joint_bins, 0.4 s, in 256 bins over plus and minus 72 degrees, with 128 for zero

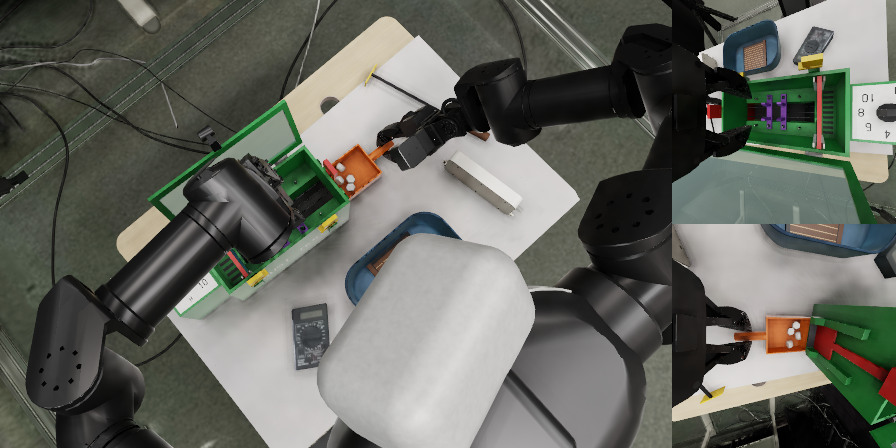R joints -38 -64 85 -90 -8 7 15, 380 -289 22, 35 34 -87, 93 -8 35, 18. L joints -78 16 -95 -96 -132 -67 26, 391 -48 183, -1 -22 -98, 100 -6 0, 52. Camera 153 42 1222, 14 -12 -98, -66 -75 0

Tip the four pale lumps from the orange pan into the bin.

128 128 128 129 128 126 129 5 128 128 128 128 128 128 128 149
